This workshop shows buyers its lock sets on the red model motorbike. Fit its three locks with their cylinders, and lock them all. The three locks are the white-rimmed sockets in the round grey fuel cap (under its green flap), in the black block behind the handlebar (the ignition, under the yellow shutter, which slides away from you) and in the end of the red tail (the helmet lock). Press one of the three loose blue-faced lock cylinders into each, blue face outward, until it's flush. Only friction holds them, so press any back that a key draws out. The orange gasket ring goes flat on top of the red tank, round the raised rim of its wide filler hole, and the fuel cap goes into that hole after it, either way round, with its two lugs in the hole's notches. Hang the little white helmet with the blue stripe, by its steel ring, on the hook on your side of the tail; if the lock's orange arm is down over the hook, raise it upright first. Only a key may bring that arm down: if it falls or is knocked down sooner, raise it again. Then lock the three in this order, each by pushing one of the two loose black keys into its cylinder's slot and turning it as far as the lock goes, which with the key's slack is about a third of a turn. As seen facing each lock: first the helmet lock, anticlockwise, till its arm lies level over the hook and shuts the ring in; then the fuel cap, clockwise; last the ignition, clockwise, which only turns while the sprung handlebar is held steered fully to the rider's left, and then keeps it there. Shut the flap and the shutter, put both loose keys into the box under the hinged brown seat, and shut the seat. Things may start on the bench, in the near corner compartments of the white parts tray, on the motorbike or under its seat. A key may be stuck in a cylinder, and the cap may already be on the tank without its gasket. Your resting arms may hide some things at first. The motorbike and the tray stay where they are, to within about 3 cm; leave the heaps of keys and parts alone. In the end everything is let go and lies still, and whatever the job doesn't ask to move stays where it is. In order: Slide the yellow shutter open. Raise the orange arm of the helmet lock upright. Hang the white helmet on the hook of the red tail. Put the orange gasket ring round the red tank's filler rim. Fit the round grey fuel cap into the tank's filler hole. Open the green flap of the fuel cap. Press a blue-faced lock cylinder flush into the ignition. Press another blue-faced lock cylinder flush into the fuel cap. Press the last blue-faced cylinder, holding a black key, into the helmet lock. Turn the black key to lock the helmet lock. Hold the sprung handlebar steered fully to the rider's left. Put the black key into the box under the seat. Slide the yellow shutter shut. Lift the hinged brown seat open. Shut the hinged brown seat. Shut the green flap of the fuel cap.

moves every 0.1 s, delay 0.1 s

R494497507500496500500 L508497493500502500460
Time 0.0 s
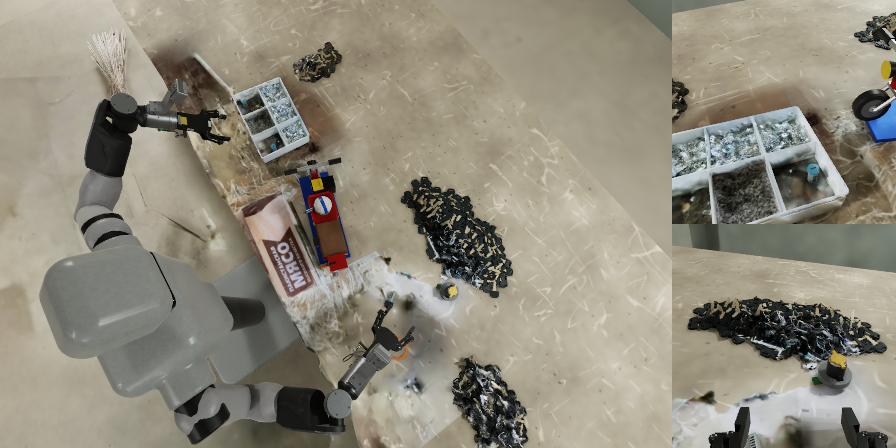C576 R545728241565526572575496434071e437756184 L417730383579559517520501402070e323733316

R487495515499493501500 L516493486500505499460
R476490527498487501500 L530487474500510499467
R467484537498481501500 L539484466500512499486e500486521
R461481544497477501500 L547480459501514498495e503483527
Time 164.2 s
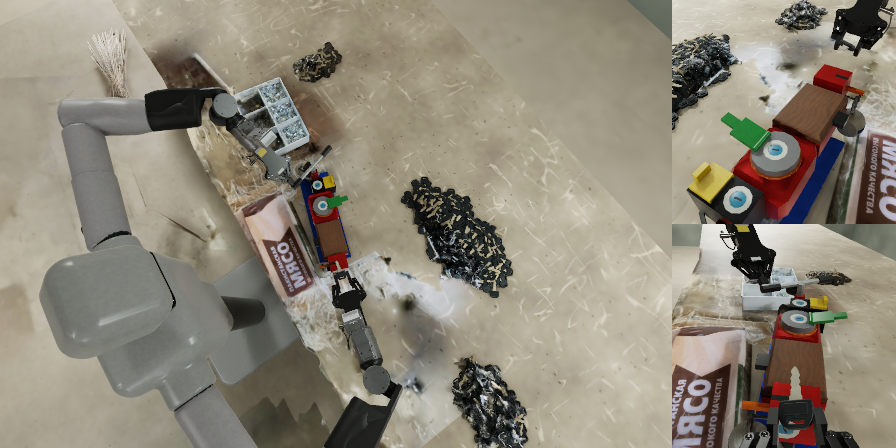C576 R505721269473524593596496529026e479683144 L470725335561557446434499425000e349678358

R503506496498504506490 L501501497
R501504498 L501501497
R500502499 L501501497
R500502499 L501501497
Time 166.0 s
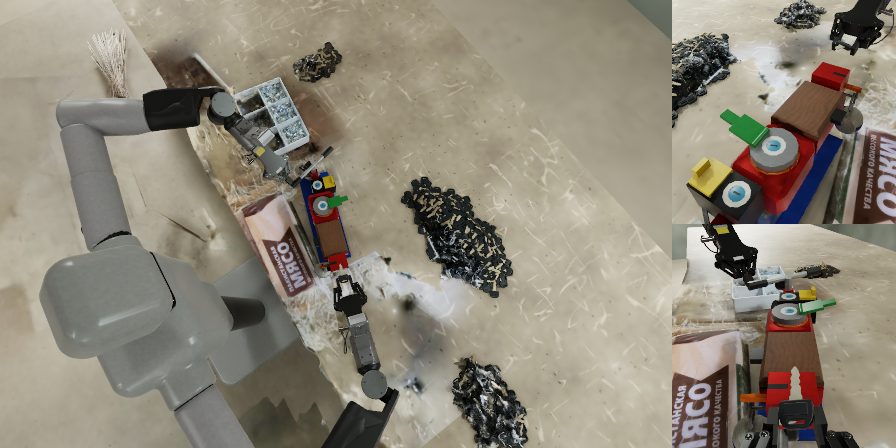C576 R506722268475525594597502525026e477684142 L468725336561557445434499425000e347679357

L499481507501496500500
L507481506501493501500
L518484502501488502500
L526487502502482503500
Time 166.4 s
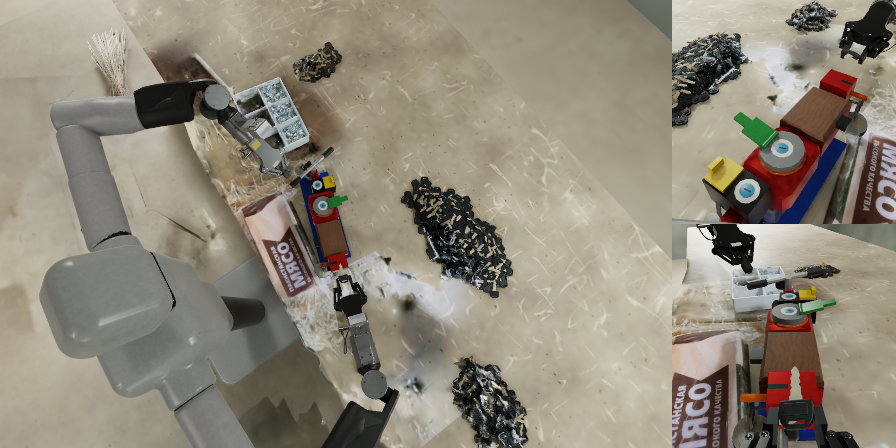C576 R506722268475525594597502525026e477684142 L469719339564559451441497420000e346678357

L526490499502483504500
L525492498502484504500
L524495499502485503500
L523497498502486503500e522499505
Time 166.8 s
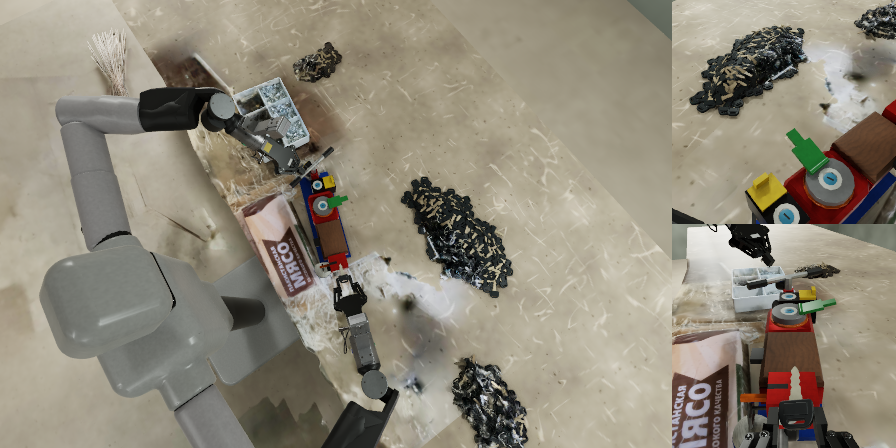C576 R506722268475525594597502525026e477684142 L479716340571564470465496407000e351675358

L522499499501486504500e525500505
L521501497501487504500
L521503498501487504500
L522503499501486503500
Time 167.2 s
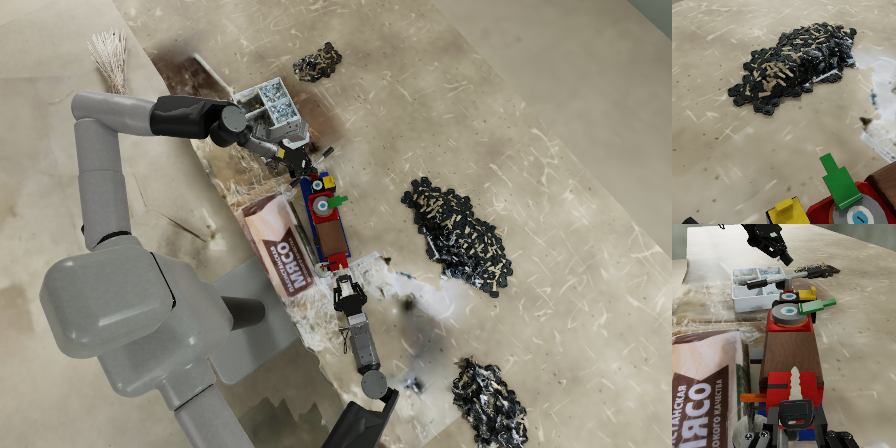C576 R506722268475525594597502525026e477684142 L488716340572568487486496401000e361674360

L524505500502485503500
L525507499502485504500
L525509499501485504500
L525511500501484504500e544501495
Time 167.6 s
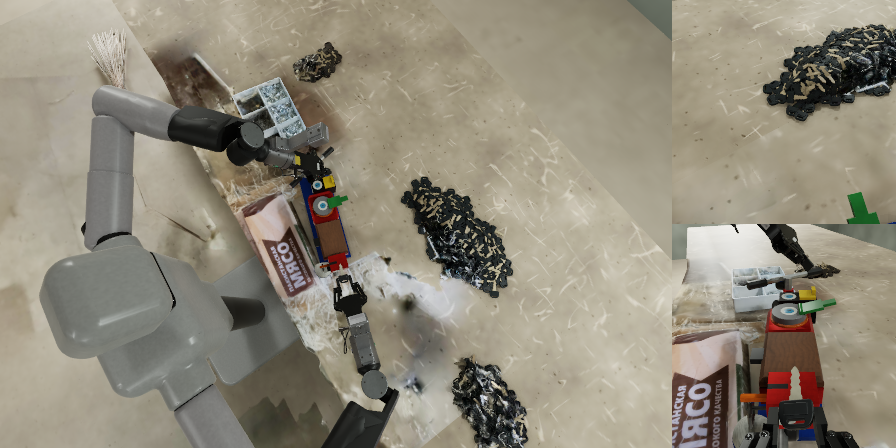C576 R506722268475525594597502525026e477684142 L498718341570572505510498401000e375671360

L518516499501488504500e535508496
L513519496500493502500
L504519498500497501500
L498517498
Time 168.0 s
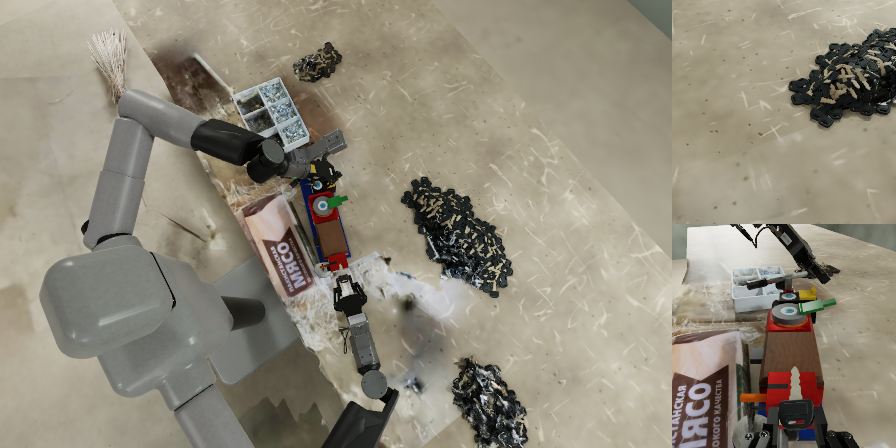C576 R506722268475525594597502525026e477684142 L504725341565574517525500403000e386673358

L491510497
L485504496
L483500495e487509504
L483500495e487510504
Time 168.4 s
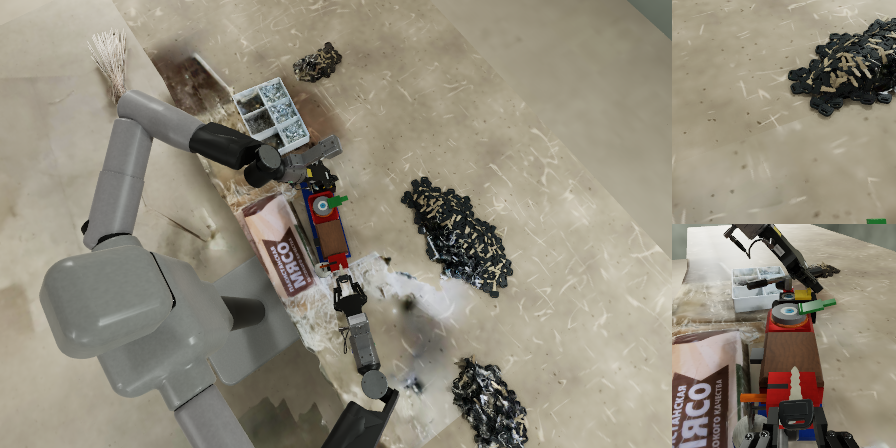C576 R506722268475525594597502525026e477684142 L500727340565574517525500403000e384674359

L485501495
L486502495
L492502497
L497501498
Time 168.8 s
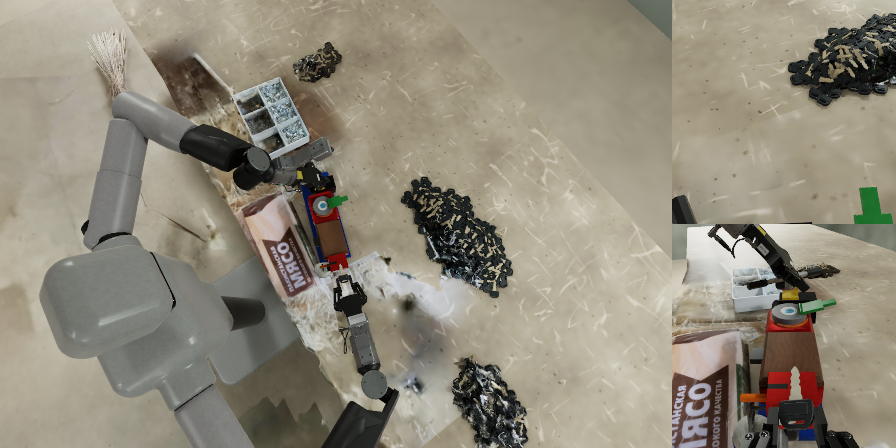C576 R506722268475525594597502525026e477684142 L495727339565574517525500403000e380676360

L502494500
L505487501
L505480502
L505476502e503499499
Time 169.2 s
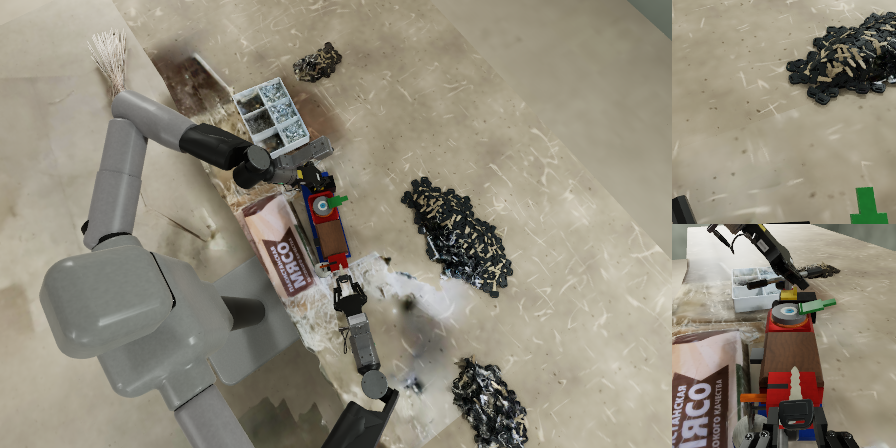C576 R506722268475525594597502525026e477684142 L495725338564575516525499403000e381676360

L503484501e502503500
L502494499
hold
hold
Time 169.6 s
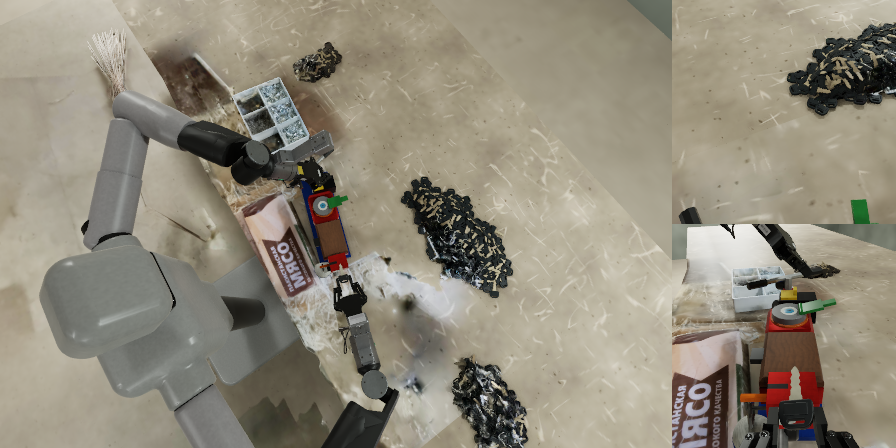C576 R506722268475525594597502525026e477684142 L496719339565574517525500403000e381676360

hold
L493497499497504497500
L486495497494508494500
L479494490494512492500
L477494481494515490500
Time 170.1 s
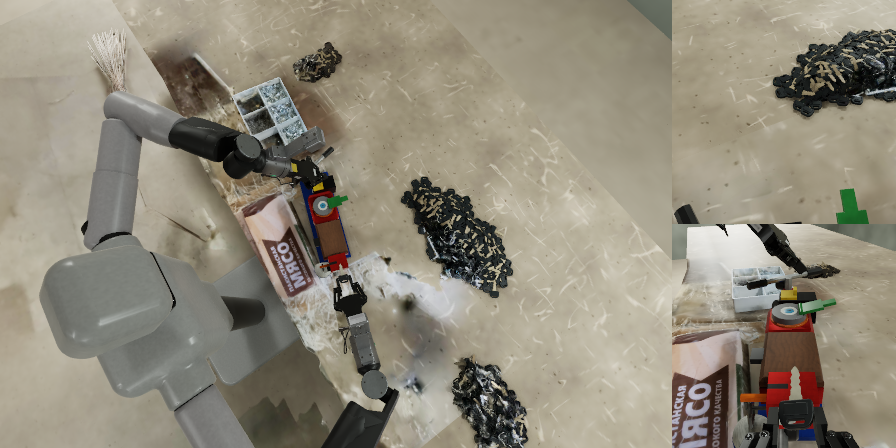C576 R506722268475525594597502525026e477684142 L493718337570571507516493402000e373678361

L478498473495516488500
L480503469496516487500
L483511460497518487500
L485517457498518487500
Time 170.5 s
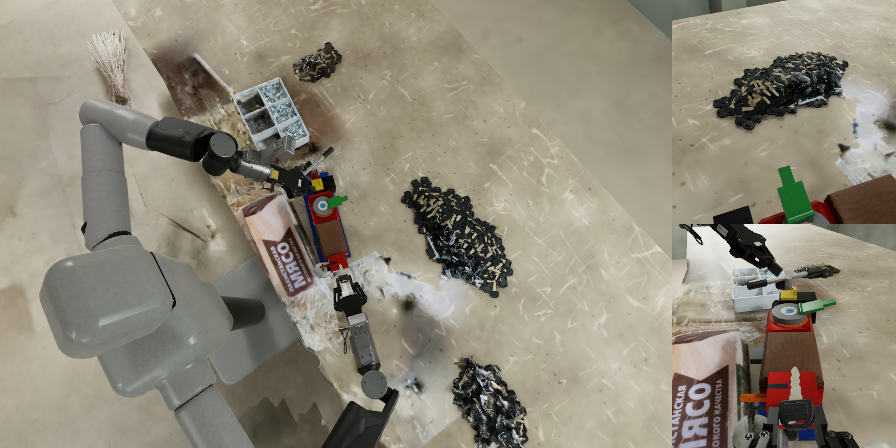C576 R506722268475525594597502525026e477684142 L486716325581556484489487401000e356683360

L488526454499518487500e484519495
L491531453499518487500e494521497
L493536453499517488500
L496538456500516489500
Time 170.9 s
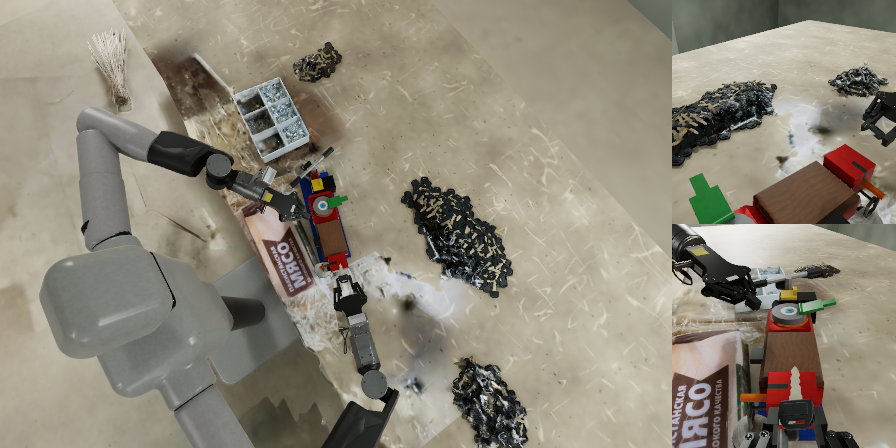C576 R506722268475525594597502525026e477684142 L482724307585537462461494408000e351690358

L500534465499513492500
L503528474499510494500
L510518485500505496500
L515511493
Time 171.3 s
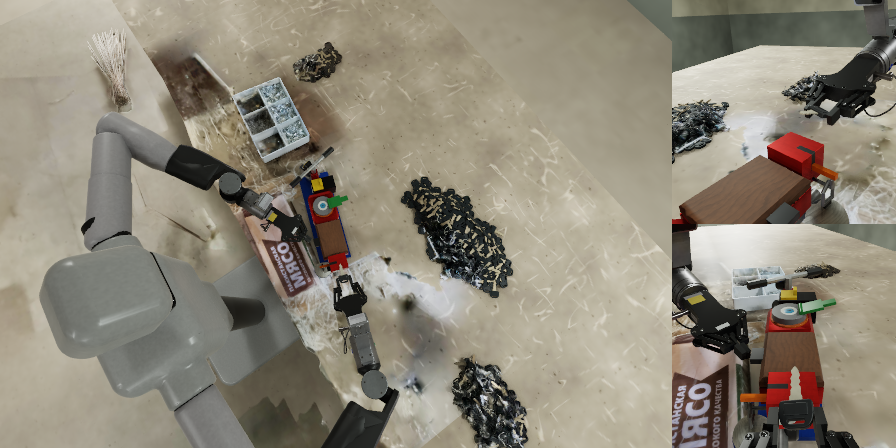C576 R506722268475525594597502525026e477684142 L483735294581527448446500416000e357696359

L513498497
L509489499
L508478500
L509470499
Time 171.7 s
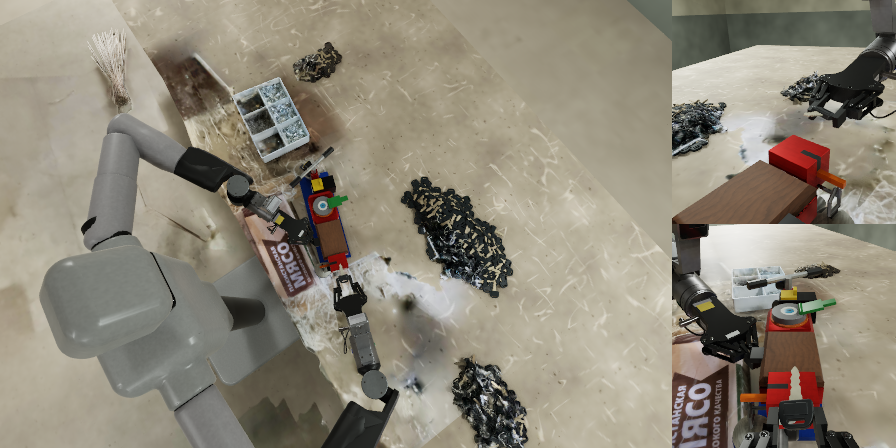C576 R506722268475525594597502525026e477684142 L487735293581527447446499416000e362698360

L512465500e505500501
L514466503e507501500
L517470505
L520474505
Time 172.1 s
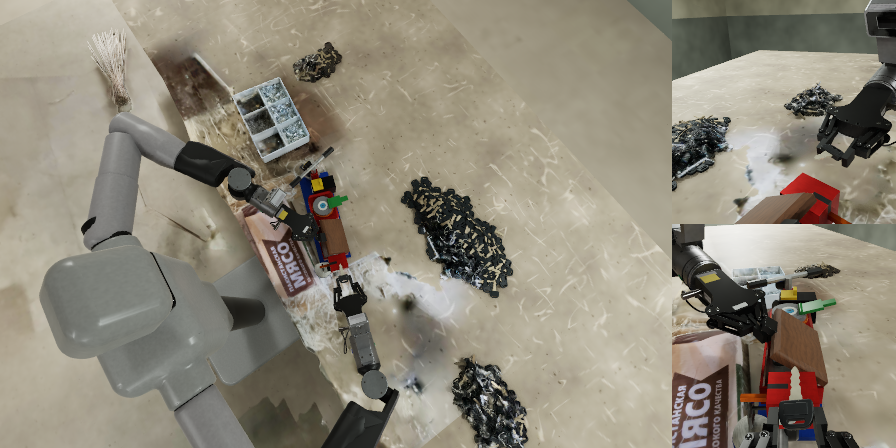C576 R506722268475525594597502525026e477684142 L492723293581527447445499416000e365697360

L525476507
L527480507
L527486508
L527490507
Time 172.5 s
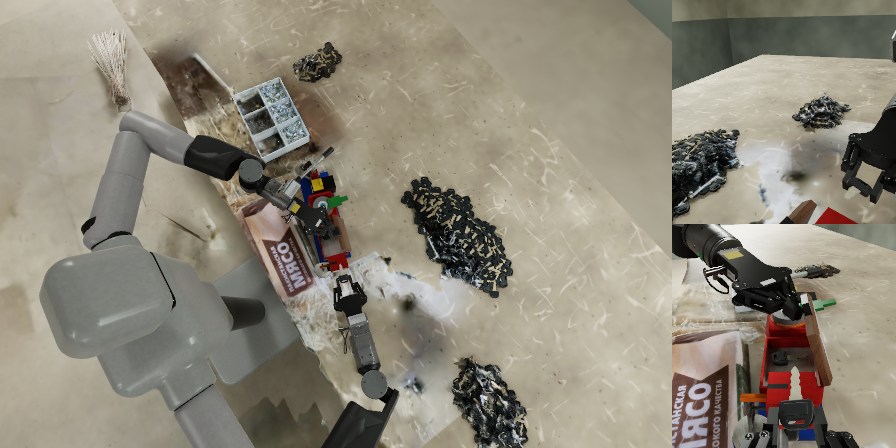C576 R506722268475525594597502525026e477684142 L502716296581527447445499416000e372696360

L523494506
L519496505e516507497
L510498503e508507498
L503499501
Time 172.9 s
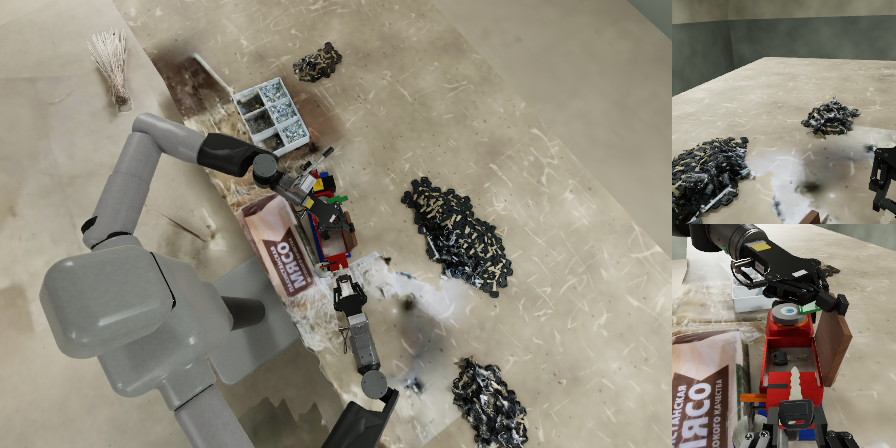C576 R506722268475525594597502525026e477684142 L510714298581526447445500416000e379697359

L496499501
L491498502
L485496506
L482494510
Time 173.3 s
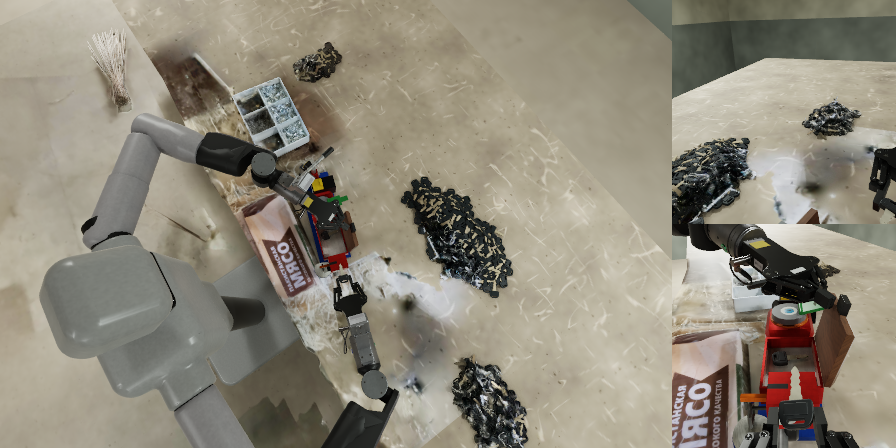C576 R506722268475525594597502525026e477684142 L508713299581526447445500416000e378697360

L485495510
L488496507
L493497503
L498498501
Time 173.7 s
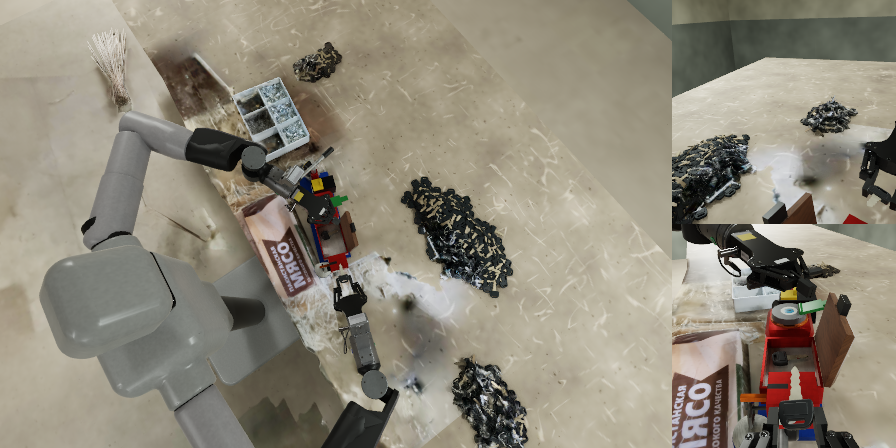C576 R506722268475525594597502525026e477684142 L502712302581526448446500416000e371696360

hold
hold
R499497505495501499490
R497494510489502498490
R495487516485502496490
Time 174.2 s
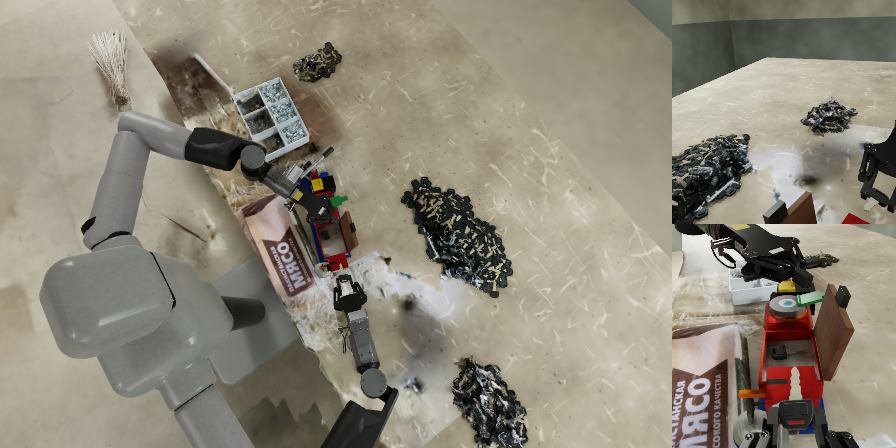C576 R506723268477531592597504523026e477684143 L502712302581526447446500416000e371696360

R494486519482502495490
R492486522480502494490
R491488523479502494490
R490493524477502494490
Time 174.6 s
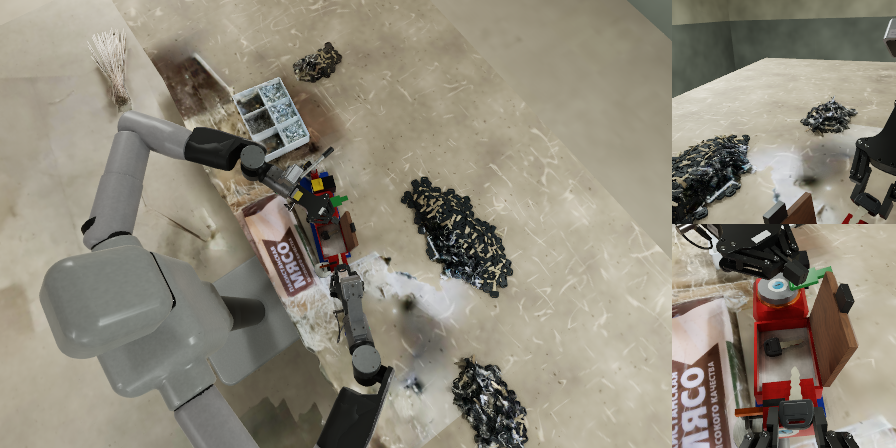C576 R504721275483557580599506516026e483677149 L502711302581526447445500416000e371696360

R490497525475502493490e528465549
R491501525475502493490e525466557
R490506525477502495490
R492511522478502496490
